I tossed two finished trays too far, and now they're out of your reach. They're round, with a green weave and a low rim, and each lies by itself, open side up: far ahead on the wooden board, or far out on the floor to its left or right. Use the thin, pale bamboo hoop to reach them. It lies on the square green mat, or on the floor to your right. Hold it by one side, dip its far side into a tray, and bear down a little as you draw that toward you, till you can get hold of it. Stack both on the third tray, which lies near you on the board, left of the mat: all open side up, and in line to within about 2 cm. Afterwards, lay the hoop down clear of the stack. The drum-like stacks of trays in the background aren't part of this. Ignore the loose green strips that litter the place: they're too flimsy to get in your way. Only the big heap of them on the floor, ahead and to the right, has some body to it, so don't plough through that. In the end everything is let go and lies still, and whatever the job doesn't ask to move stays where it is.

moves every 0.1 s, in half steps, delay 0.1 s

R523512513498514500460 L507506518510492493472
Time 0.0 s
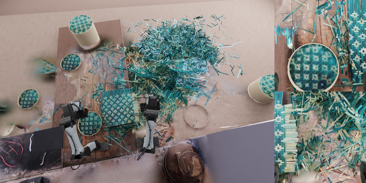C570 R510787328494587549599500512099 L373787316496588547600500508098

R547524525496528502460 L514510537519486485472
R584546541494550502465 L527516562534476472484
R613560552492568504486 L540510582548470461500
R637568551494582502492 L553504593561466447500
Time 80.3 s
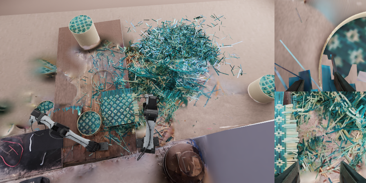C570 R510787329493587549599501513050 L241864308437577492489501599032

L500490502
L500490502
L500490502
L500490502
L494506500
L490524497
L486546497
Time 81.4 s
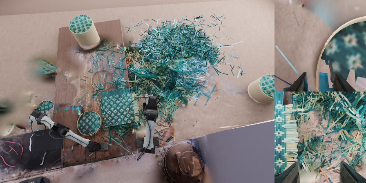C570 R510787329493587549599501513050 L238867308435576494488498599032

L496564496
L496546500
L494538500
L496538498
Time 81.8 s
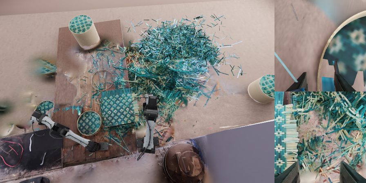C570 R510787329493587549599501513050 L238870308436577494488499599032

L496540498
L498540498
L502534496
L502518496
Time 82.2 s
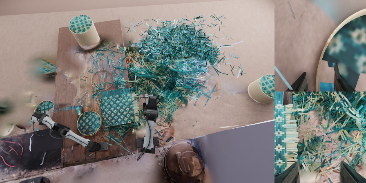C570 R510787329493587549599501513050 L237874308436577493489499599032

hold
L498494500
L500494500
L500496500
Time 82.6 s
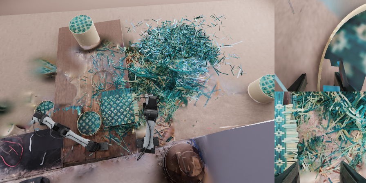C570 R510787329493587549599501513050 L238876307437577493489500599032

L500496500
L500496500
L500496500
L500496500
L500496500
L500496500
L500502500500498500468
L500506500500498500468
L500506500500498500487
L500506500
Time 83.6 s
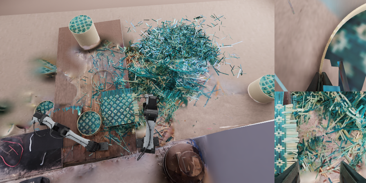C570 R510787329493587549599501513050 L238876307437577493489500599003

L500506500
L500506500
L500506500
L502506500
L502506500
L502506500
